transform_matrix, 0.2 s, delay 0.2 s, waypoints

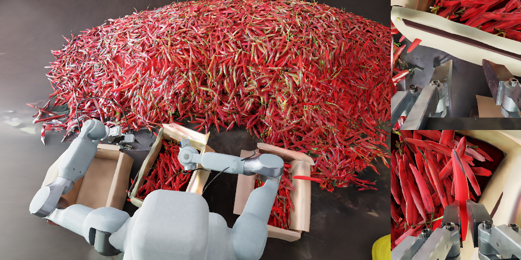R 404 29 259, 24 7 -97, 26 -97 -1, 9. L 441 320 301, 10 -47 -88, -99 -8 -7, 35. Camera 33 -37 1537, 40 3 -92, 10 -99 2
right matrix: 0.937 0.258 0.236 0.404 0.248 -0.966 0.071 0.029 0.247 -0.008 -0.969 0.259; gripper: 0.009
left matrix: 0.040 -0.994 0.103 0.441 -0.878 -0.084 -0.472 0.320 0.477 -0.072 -0.876 0.301; gripper: 0.035

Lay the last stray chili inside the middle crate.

right matrix: 0.938 0.253 0.235 0.421 0.245 -0.967 0.062 0.041 0.243 -0.001 -0.970 0.186; gripper: 0.002
left matrix: -0.188 -0.980 -0.069 0.482 -0.899 0.199 -0.390 0.316 0.396 -0.012 -0.918 0.256; gripper: 0.014
